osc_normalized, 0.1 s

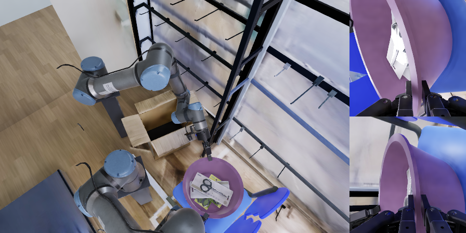R 277 -589 541, 82 40 -40, -27 -36 -90, 11. L 432 -331 526, -5 -85 -52, 20 50 -84, 14. Camera 108 -606 1639, 19 47 -86, 93 -38 0

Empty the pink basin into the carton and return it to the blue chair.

[-0.014, 0.036, 0.062, 0.000, 0.000, 0.000, 0.99, -0.015, 0.033, 0.064, 0.000, 0.000, 0.000, 1.00]
